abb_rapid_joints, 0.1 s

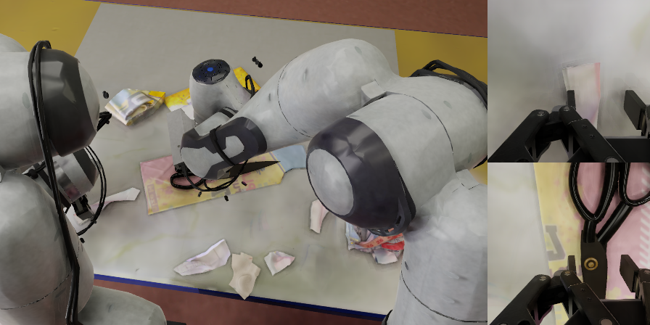R joints 22 26 17 -122 -14 147 119, 443 127 54, 0 0 -100, 95 33 0, 49. L joints -3 10 30 -160 -24 168 101, 308 438 19, -1 0 -100, 79 61 -1, 52. Camera -75 -4 968, 50 7 -86, 14 -99 0
T_ROB_R: MoveAbsJ [22.2,26.3,16.9,-122.0,-14.2,147.1,119.4], vmax, fine, tool0;
T_ROB_R: g_MoveTo 49.0;
T_ROB_L: MoveAbsJ [-3.4,9.7,29.7,-160.4,-24.0,168.3,101.3], vmax, fine, tool0;
T_ROB_L: g_MoveTo 52.4;

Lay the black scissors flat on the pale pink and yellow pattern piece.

T_ROB_R: MoveAbsJ [22.4,27.8,16.6,-119.8,-14.4,146.0,119.2], vmax, fine, tool0;
T_ROB_R: g_MoveTo 8.3;
T_ROB_L: g_MoveTo 51.8;
